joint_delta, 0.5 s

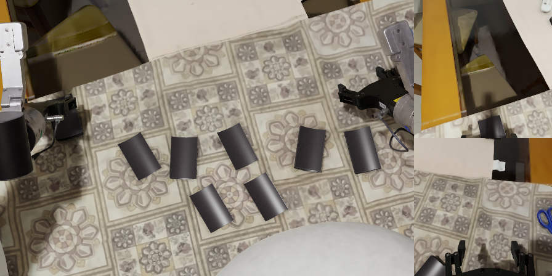R joints -12 53 2 -116 62 49 -15, 451 -306 100, 70 14 -70, 20 -98 0, 69. L joints -74 55 91 -94 -110 33 36, 542 247 101, 56 -9 -82, -14 -99 0, 69. Camera 110 61 1080, 30 -7 -95, -23 -97 0

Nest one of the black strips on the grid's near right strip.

L500502502499500500503499
